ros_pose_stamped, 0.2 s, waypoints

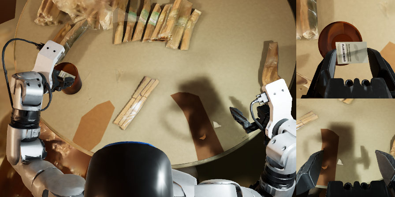R 239 -273 188, 71 33 -62, 39 -92 -4, 84. L 354 232 114, 50 -27 -82, -43 -90 4, 50. Camera 2 -9 850, 36 -1 -93, -1 -100 1
right_pose: {position: {x: 0.2392, y: -0.2734, z: 0.1881}, orientation: {x: -0.884, y: -0.170, z: -0.423, w: 0.104}}
right_gripper: {position: 0.0840}
left_pose: {position: {x: 0.3536, y: 0.2320, z: 0.1135}, orientation: {x: 0.933, y: -0.203, z: 0.284, w: 0.085}}
left_gripper: {position: 0.0497}

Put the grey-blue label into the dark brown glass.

right_pose: {position: {x: 0.2392, y: -0.2735, z: 0.1882}, orientation: {x: -0.884, y: -0.170, z: -0.423, w: 0.104}}
left_pose: {position: {x: 0.3737, y: 0.2398, z: 0.1175}, orientation: {x: 0.938, y: -0.173, z: 0.294, w: 0.062}}
left_gripper: {position: 0.0441}
